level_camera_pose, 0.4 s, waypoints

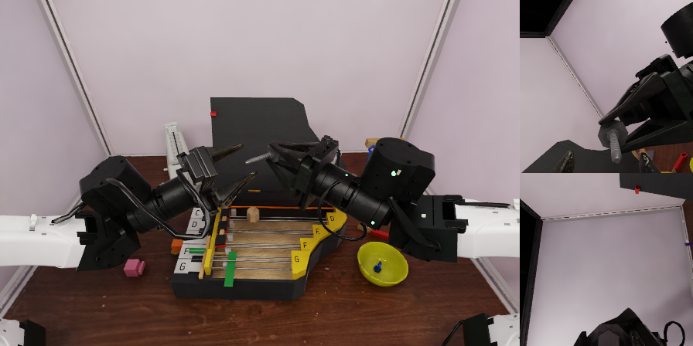R 24 263 384, -79 -12 60, -15 99 -1, 31. L -28 263 361, 89 -32 34, 46 57 -68, 49. Camera 630, 0 62 78, 100 1 0
R506566346421488560485599499031 L493566340589468534546557432049

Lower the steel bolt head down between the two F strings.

R506566346421488560485599499000 L498565341589469534546557432048
